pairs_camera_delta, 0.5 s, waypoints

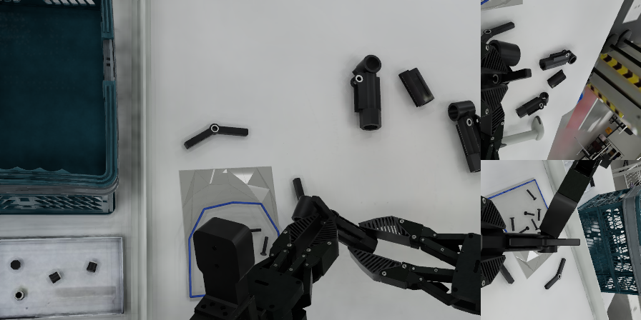R 157 106 809, -88 -22 43, 39 -84 38, 30. L 98 83 763, 53 -49 69, 84 16 -52, 14. Camera 846, 24 -27 -93

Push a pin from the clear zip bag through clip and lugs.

R: position x=+0 y=+1 z=+0 rotation rx=+0.1 ry=+0.3 rz=-0.5 grip=-30 | L: position x=-3 y=+17 z=+1 rotation rx=-0.6 ry=-0.5 rz=-0.1 grip=-1
